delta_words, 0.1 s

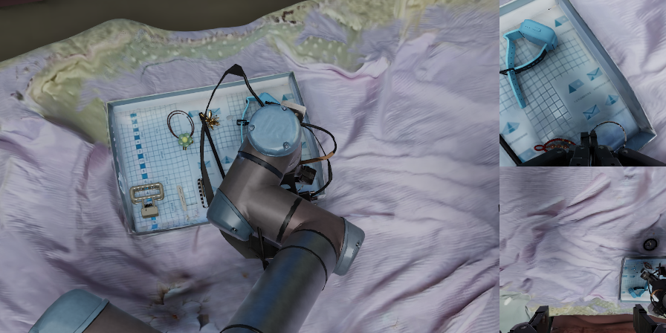R 366 940 333, -12 88 47, -98 -2 -21, 88. L 54 1325 508, 6 99 15, 94 -1 -34, 3. Camera 1396, 0 93 37, 100 0 0

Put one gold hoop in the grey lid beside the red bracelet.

L right 2 down 19 away 14 tipaway 0 close 3
